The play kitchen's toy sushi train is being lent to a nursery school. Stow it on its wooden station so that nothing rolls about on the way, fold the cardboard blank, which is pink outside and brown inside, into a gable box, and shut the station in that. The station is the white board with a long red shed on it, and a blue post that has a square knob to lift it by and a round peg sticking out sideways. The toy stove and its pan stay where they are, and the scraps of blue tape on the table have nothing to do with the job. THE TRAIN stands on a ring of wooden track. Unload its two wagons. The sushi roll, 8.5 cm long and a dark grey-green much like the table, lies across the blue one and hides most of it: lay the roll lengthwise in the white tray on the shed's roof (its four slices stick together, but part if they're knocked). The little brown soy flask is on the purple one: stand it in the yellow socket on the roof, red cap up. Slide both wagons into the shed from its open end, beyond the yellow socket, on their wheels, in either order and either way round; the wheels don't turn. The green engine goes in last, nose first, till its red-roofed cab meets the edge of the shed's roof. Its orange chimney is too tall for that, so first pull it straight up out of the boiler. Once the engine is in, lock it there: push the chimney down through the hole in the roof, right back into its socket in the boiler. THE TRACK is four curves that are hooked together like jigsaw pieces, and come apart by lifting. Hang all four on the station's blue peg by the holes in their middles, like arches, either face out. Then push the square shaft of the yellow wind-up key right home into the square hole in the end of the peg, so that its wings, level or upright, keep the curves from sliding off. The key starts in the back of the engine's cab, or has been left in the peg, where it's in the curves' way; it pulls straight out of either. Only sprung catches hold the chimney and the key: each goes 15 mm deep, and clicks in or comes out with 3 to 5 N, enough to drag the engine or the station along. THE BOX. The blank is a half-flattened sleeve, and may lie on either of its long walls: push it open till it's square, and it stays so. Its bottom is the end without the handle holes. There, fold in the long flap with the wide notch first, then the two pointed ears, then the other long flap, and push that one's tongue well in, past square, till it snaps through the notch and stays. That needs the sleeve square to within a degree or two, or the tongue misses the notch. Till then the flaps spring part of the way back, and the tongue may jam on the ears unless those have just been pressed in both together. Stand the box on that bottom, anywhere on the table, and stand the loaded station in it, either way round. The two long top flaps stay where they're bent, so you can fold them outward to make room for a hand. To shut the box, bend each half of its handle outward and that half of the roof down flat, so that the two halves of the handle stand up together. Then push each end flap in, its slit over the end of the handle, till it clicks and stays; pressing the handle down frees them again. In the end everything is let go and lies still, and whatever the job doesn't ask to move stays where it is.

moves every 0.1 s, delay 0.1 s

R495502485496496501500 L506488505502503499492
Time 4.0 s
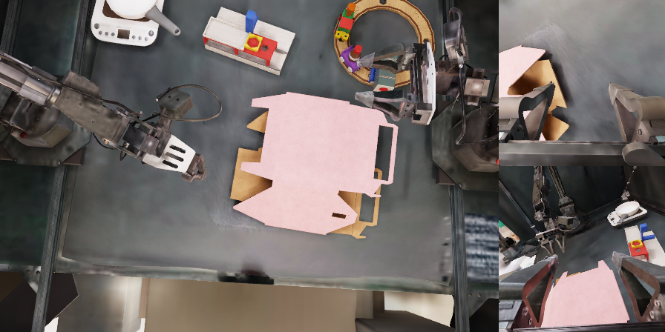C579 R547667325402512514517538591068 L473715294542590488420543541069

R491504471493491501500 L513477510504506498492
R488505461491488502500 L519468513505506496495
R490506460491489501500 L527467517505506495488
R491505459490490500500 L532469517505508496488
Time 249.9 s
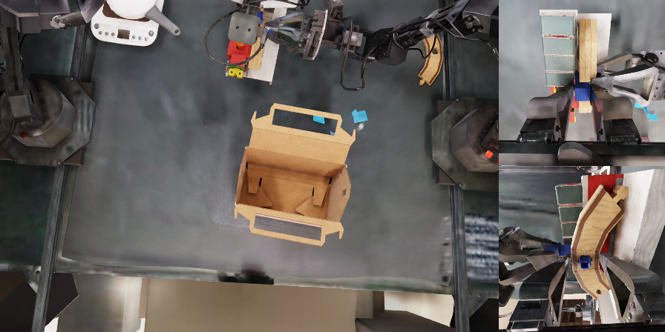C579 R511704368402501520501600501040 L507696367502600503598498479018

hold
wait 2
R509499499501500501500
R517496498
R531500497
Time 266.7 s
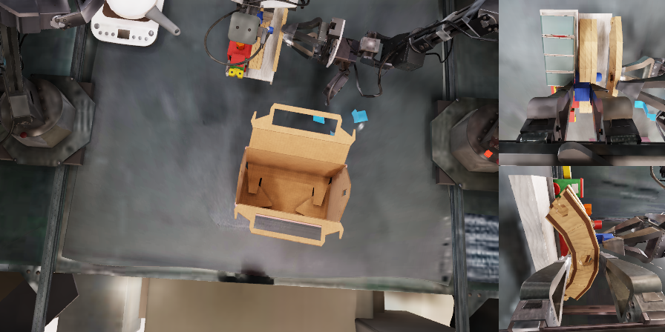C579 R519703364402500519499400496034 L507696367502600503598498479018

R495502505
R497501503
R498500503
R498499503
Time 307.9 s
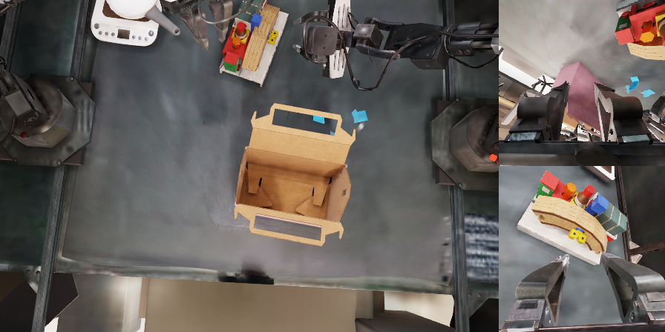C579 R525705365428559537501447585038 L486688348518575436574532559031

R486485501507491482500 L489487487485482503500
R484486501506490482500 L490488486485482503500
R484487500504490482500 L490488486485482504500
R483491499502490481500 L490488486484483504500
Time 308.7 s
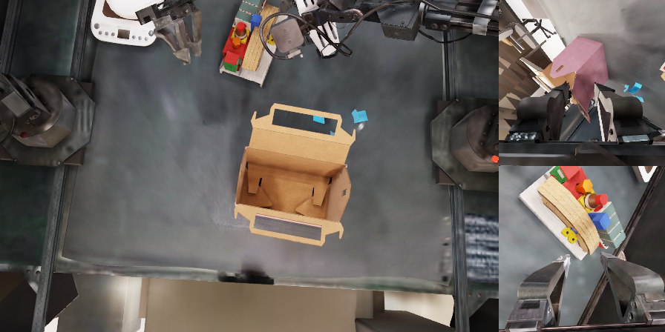C579 R519699368456584530453450573037 L477683339538553425539565566031

R483494499497487481495 L490490487483484503500
R483494498496487482500 L490491487482484504500
R483494498495486483500 L489491488482484504500
R483493498494485484500 L489491487483485504500
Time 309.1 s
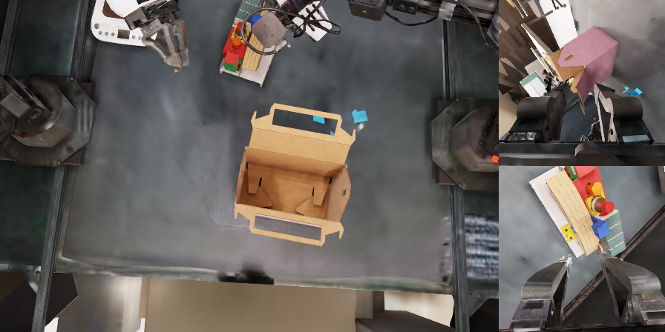C579 R516698369473594521432466565033 L473681334550541424521580557031

R484493498493485485500 L488492487483485503500
R484491499493485486500 L492495491490491501500
R484492499492484486500 L496498495496497500500
R485490500492483488500 L500500498
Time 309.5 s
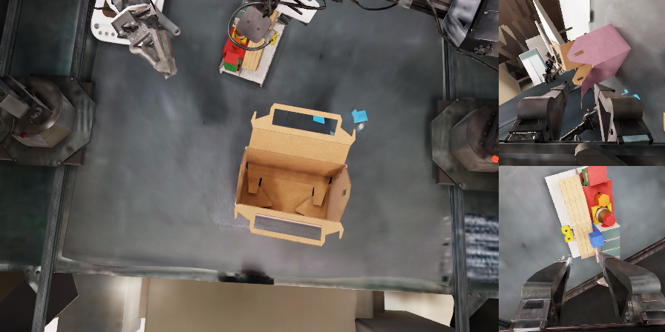C579 R511696370489599510415486552033 L469679330558533425510588546031

R488490501491483489500 L501501499498500500500
R491495502494489494500
R495502502497496498500
R495504502
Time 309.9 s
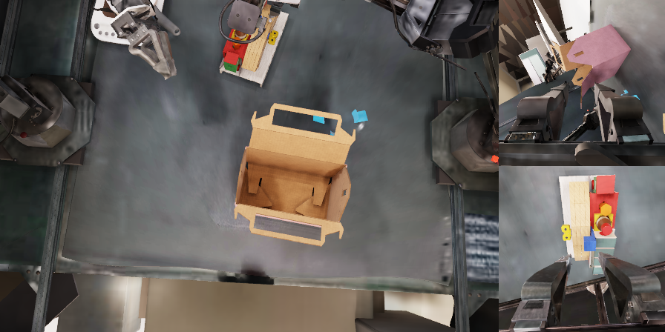C579 R508695370501600501407500537033 L468680330558533425509588546031

R495504501
R496505501
R495505501
R496506500
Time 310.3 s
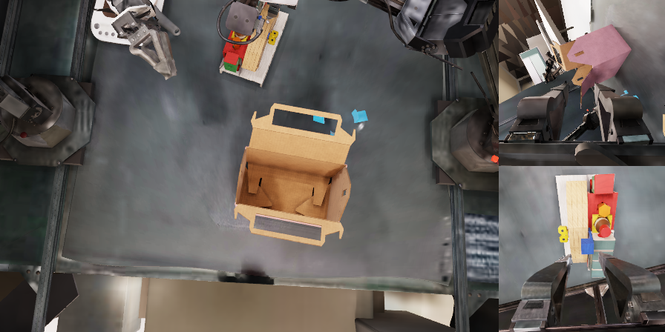C579 R507697371501600500407500536033 L469680330558532425509589545031

R498503500
R499501499
hold
hold
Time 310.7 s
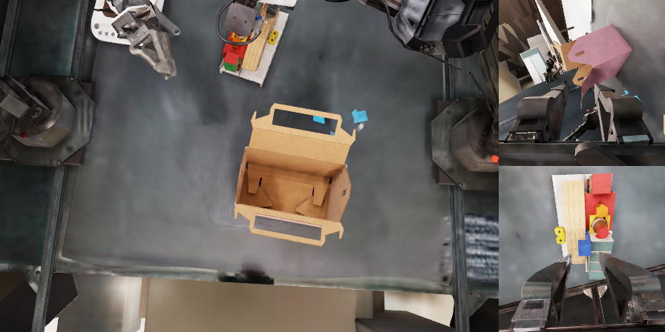C579 R506699371500600501407499536033 L469680330558531425509589545031

R498506500500500501500
R497513500
R499517499
R501518499
R501513498
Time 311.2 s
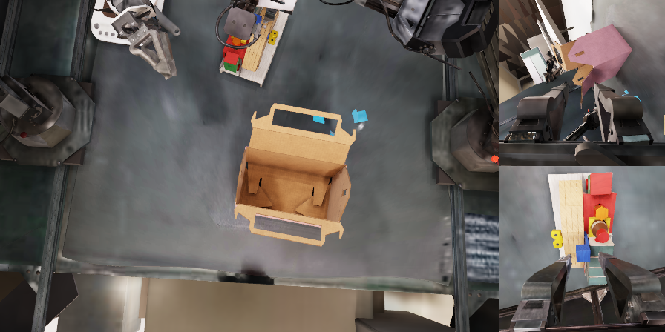C579 R505703372499600501407498536033 L469680330558531425509589545031

R502508499499500499500
R501503498
R501502498
hold
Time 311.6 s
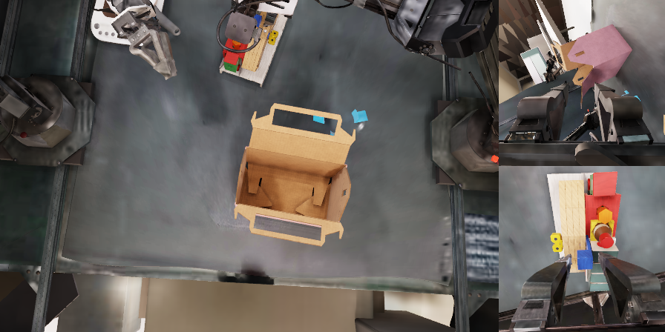C579 R506706371499600501407499536033 L469680330558531425509589545031

hold
R501500498499500499468
R501500499499500499468
R500500499499500500482
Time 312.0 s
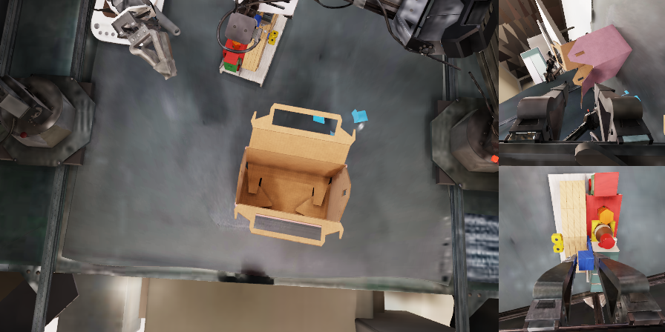C579 R506706371500600501407499536018 L469680330558531425509589545031

R499500499499500500484
R500500499500500500484
R499500499500500500484
R502493499499500499490
R504487497
R503475498500501499490
R499463500501502500490
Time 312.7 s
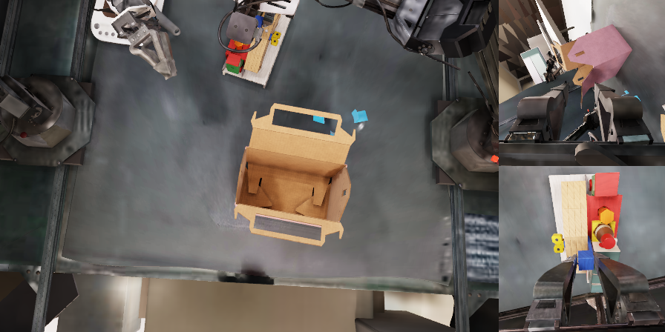C579 R507705370503600498407503536017 L469680330558531425509589545031

R500452493502507502490
R503448485503512503490
R508443478504515504490
R508433472504515506490
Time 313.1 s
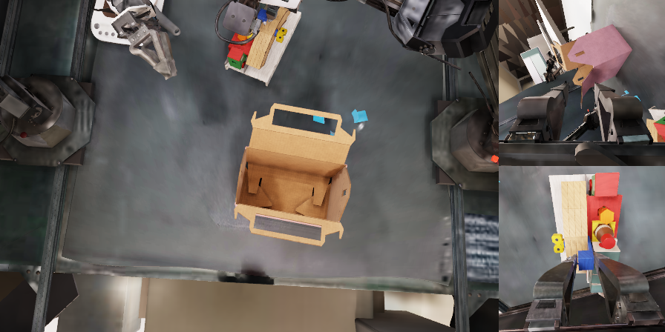C579 R510695368505600497412506547017 L469680330558531425509589545031

R511434468504516505490
R514438468503517504490
R516441469503517504490
R516442470503516504490
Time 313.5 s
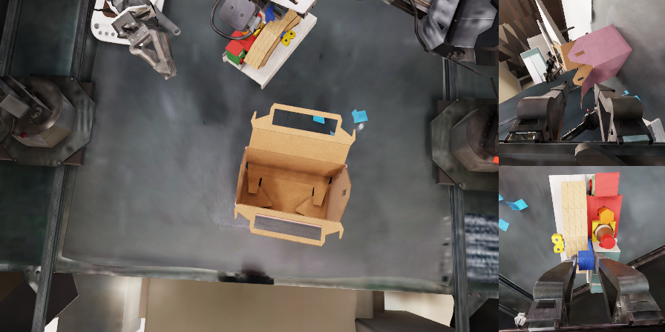C579 R513678358503600499424503565017 L469680330558531425509589545031

R516442470503516504490
R515441470503517505490
R514440468503517506490
R514441466503517506490
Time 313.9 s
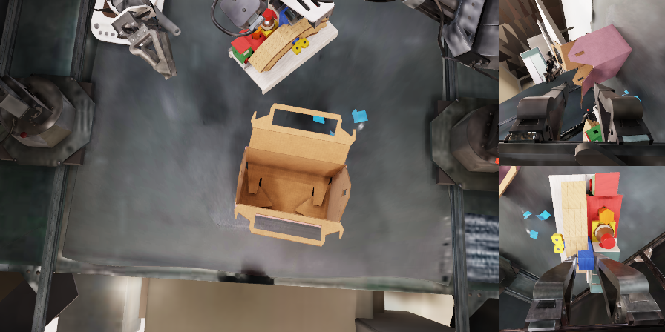C579 R518663348503600499441502581017 L469680330558531425509589545031

R511450463503515506490
R507458460503513507490
R504468465503510507490
R504474464503510508490
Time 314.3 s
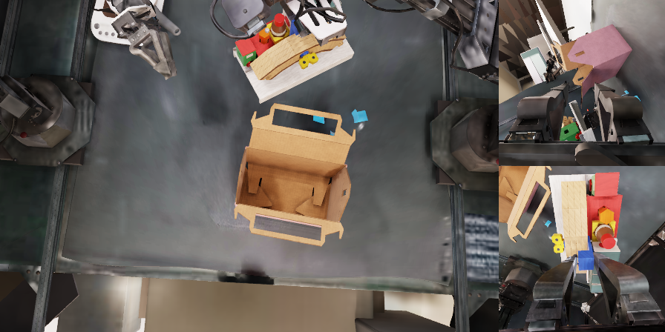C579 R520651336502600501458500591017 L469680330558531425509589545031

R504479462502512508490
R504483463502511507490
R505488461501511505490
R505490460501512504490
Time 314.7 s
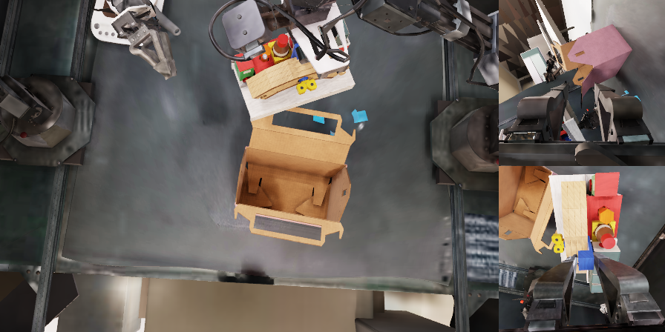C579 R520647324497600502472497596017 L469680330558531425509589545031

R505490464500511504490
R506490463500511504490
R507490461500512504490
R506490464500511505490
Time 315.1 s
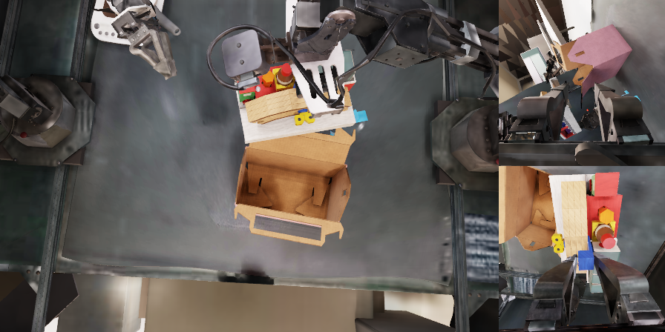C579 R521647311497600502487498599017 L469680330558531425509589545031

R506491462500511505490
R506491461500512504490
R506491465500511504490
R503490463500511505490
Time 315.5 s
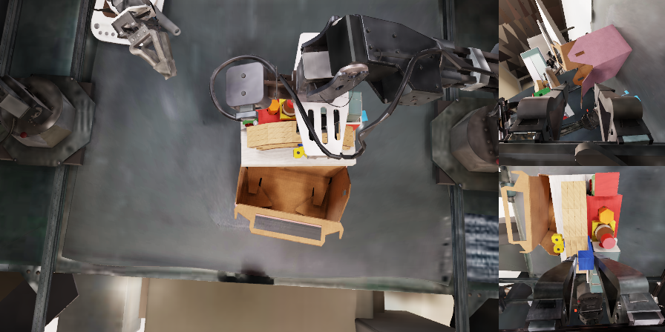C579 R522646298497600502502498600017 L469680330558531425509589545031

R500490464500513506490
R498492467499512506490
R497502476499508505490
R496509486500505504490
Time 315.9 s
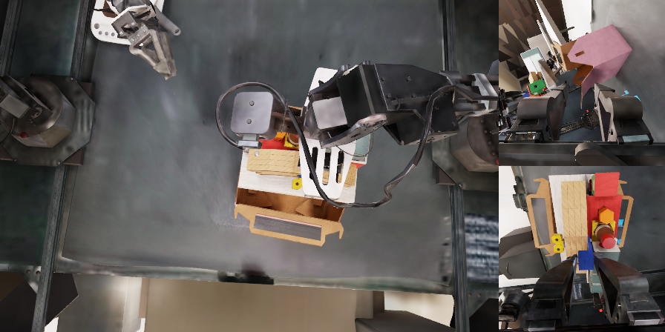C579 R522645286494600502517499599017 L469680330558531425509589545031

R497511492500504504490
R500503496500502504490
R503498499500501504490
R504497500500500503490
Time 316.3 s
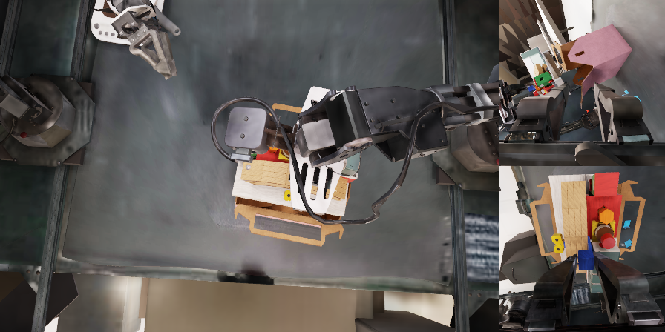C579 R521651284494600502521500598017 L469680330558531425509589545031

R504498500500500503490
R504499500
R504498500500500503490
R503499501
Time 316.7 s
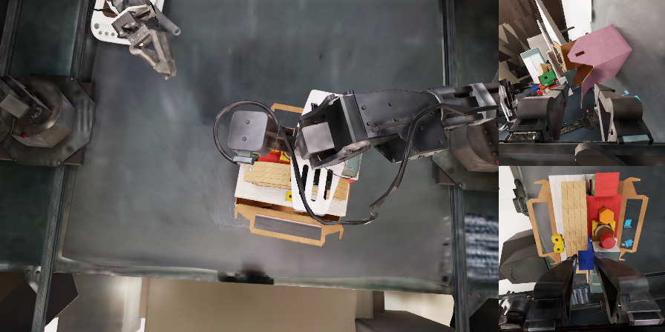C579 R521654284495600502520499598017 L469680330558531425509589545031

R503496501500500503490
R502493500500500504490
R502490500500500504490
R502490500500500504490
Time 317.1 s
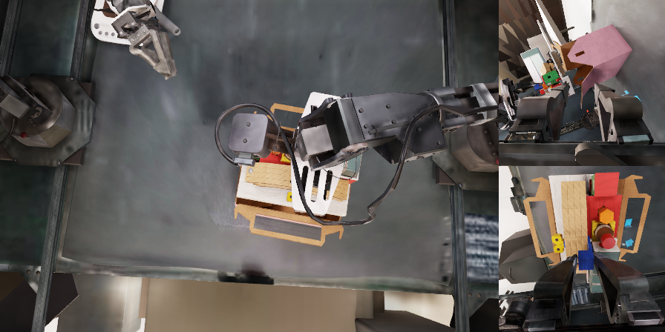C579 R522656284495600502520499598017 L469680330558531425509589545031

R502490500500500504490
R502490500500500504490
R501492500500500503490
R500497500
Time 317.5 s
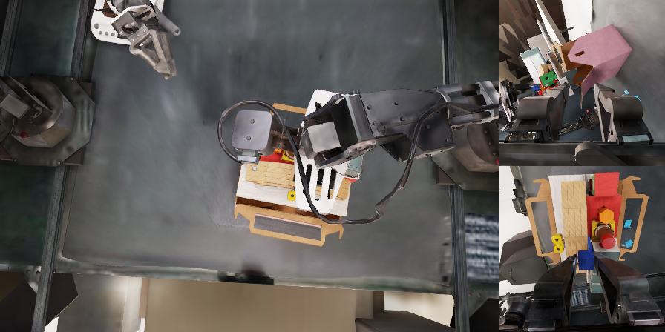C579 R522654284493600502520500598017 L469680330558531425509589545031

hold
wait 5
R498506498500500502490
R496513498500500503490
R498516498
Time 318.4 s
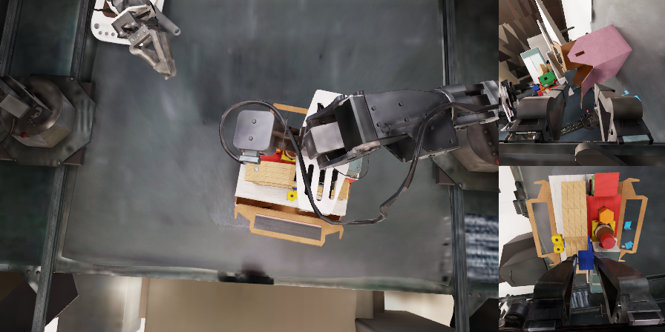C579 R522654284491600502520500598017 L469680330558531425509589545031

R501518499
R505513499501500500490
R508508499
R507507499
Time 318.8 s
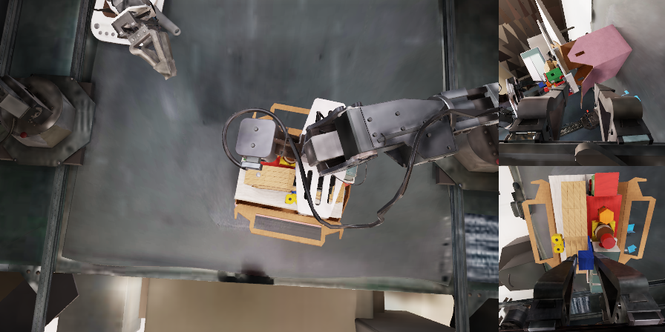C579 R523660283490599503520499598017 L469680330558531425509589545031

R505509499
R502511500
R500513501
R499509501
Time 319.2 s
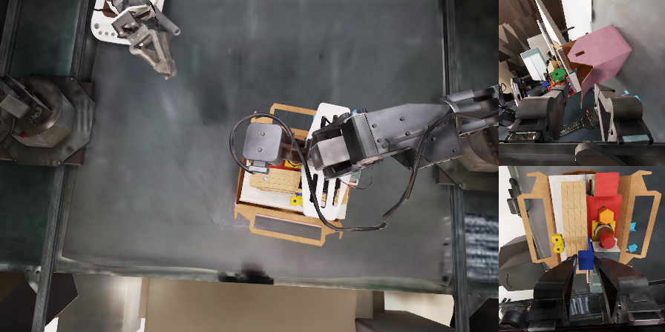C579 R524663283490599503520499598017 L469680330558531425509589545031

R498508500
R498508501
R497508501
R497509502
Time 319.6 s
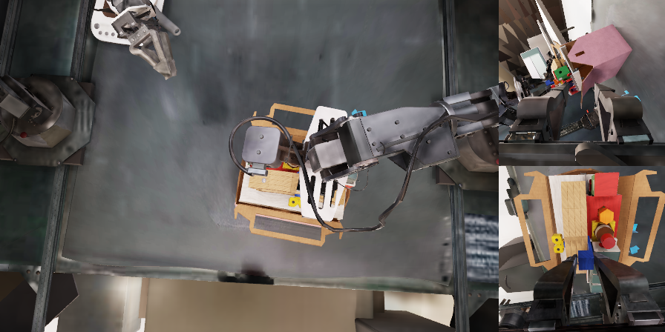C579 R524666283490599503520499598017 L469680330558531425509589545031

R498510502
R498509502500501499490
R498506502
R499504502
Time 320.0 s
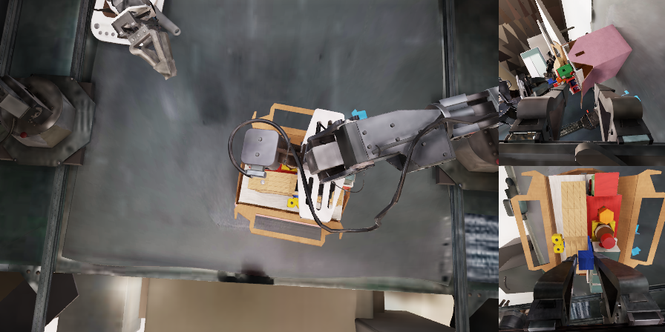C579 R524668283490599503519499598017 L469680330558531425509589545031

R498504501
R499504502
R499504502
R498503502
R499503501
R499503501
R499502502
R499502502
R499502502
R499502500
hold
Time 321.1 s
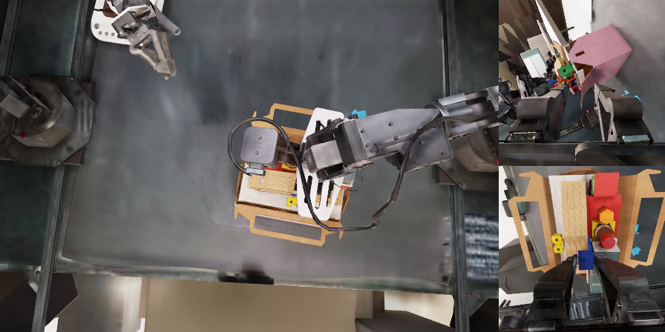C579 R523668283490599503520499598017 L469680330558531425509589545031

hold
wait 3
R499503500
R498507499500500501490
R499511499
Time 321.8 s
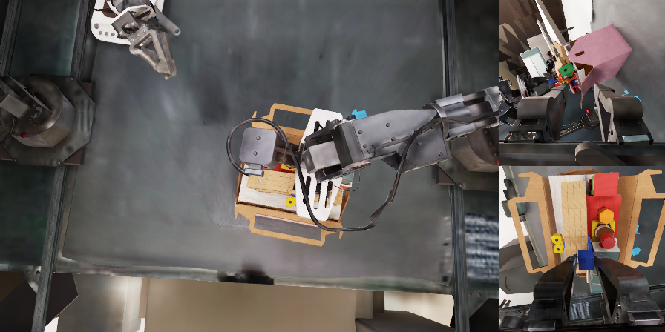C579 R523669283490599503520499598017 L469680330558531425509589545031

R501513500
R503512500
R504511500
R504507500
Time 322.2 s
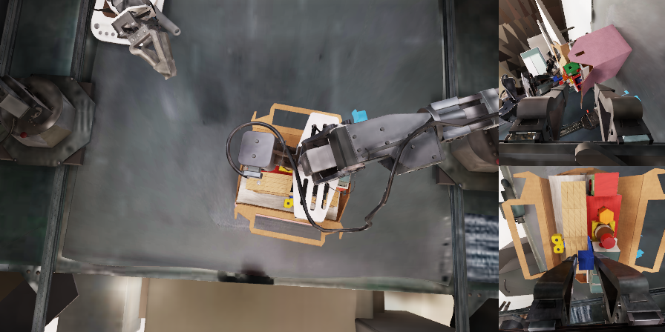C579 R523674283490599503521499598017 L469680330558531425509589545031

R504505499
R504504500
R504505500
R504502500
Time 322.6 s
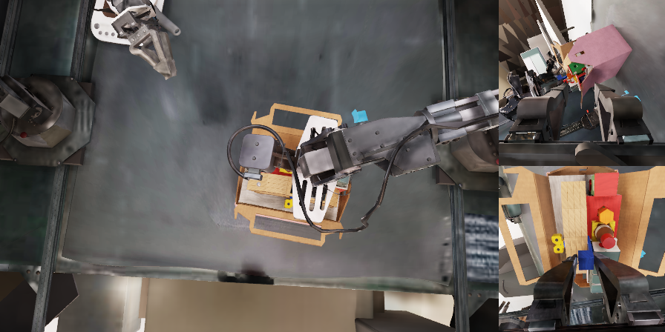C579 R523677283491600503521499598017 L469680330558531425509589545031

R503498500
R503495500
R503494500
R503494500
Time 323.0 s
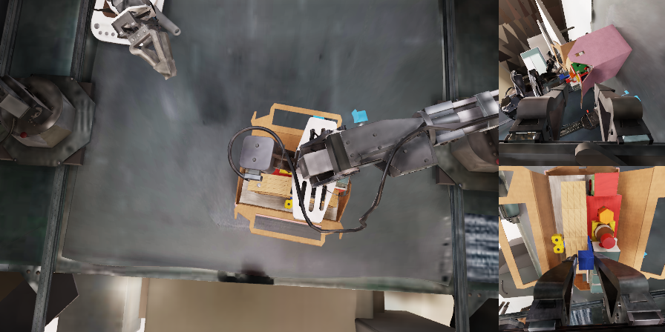C579 R524679283491600503521499598017 L469680330558531425509589545031

R502495499
R501498499
hold
hold
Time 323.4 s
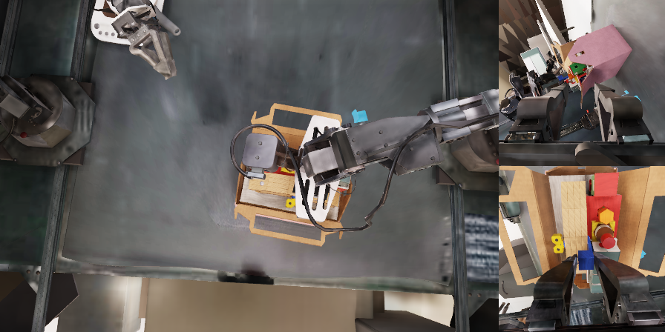C579 R524677284490599503521499598017 L469680330558531425509589545031

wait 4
R498507500500499498490
R495513500499499497490
R493520499499500496490
R491528500499500495490
R491533502499500496490
R493538503
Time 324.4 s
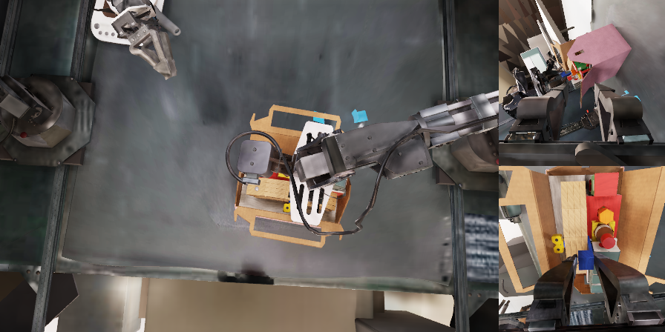C579 R523682282492600502520500598017 L469680330558531425509589545031

R495540504
R498538504500500497490
R498529504500501497490
R499526505500501497490
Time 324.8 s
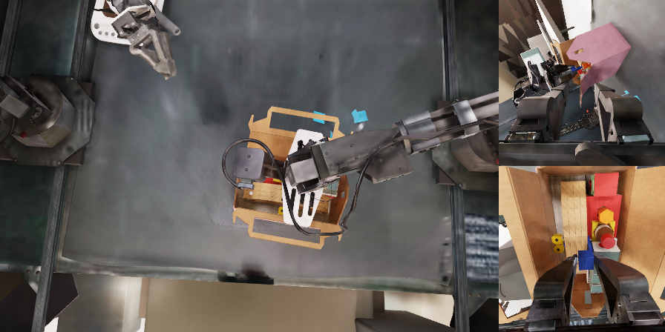C579 R521692282493600501519501598017 L469680330558531425509589545031

R499524506501501496490
R500523505501501496490
R500521505500501497490
R500517505
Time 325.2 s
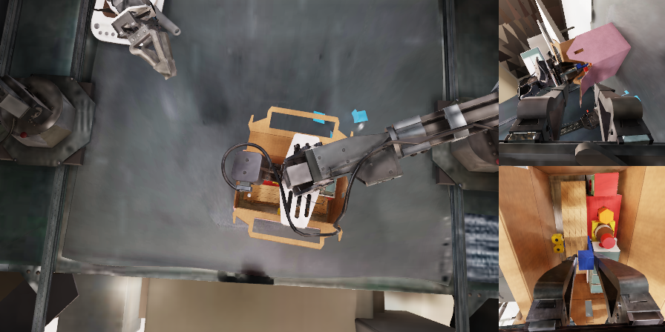C579 R521698282494600501520500598017 L469680330558531425509589545031

R500515506500501497490
R501516506501501496490
R500517506501500496490
R501514505501500496490
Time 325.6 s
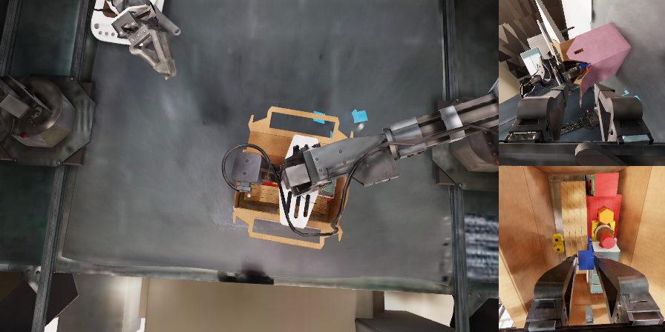C579 R522700282495600501520500598017 L469680330558531425509589545031

R501513505501500497490
R501513505501501497490
R500512505
R500510505
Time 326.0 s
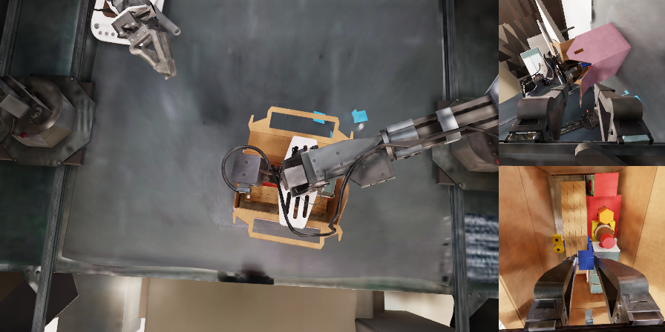C579 R522702282496600501519499598017 L469680330558531425509589545031

R500509505
R500508505
R500508505
R500508505
R500506505
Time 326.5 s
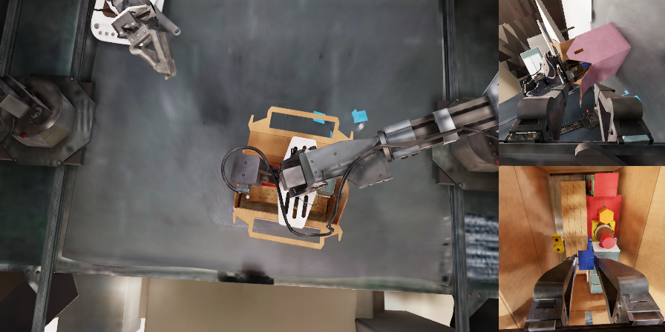C579 R522703283497600502520499598017 L469680330558531425509589545031

R500504503
R501502501
R501502501
R501502501
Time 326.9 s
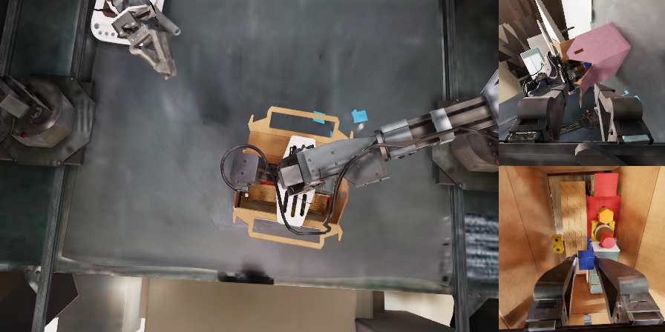C579 R522704283498600502520499598017 L469680330558531425509589545031

R500502501
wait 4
R500500501500500500516
R500500500499500500516 L500500499
R502487501500500499512
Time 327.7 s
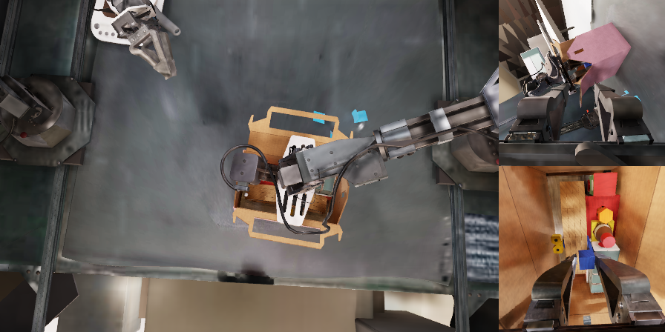C579 R522705284498600502520498598025 L469680330558531425509589545031

R505476499500499498500
R503462497
R498453496
R497462495499500503500
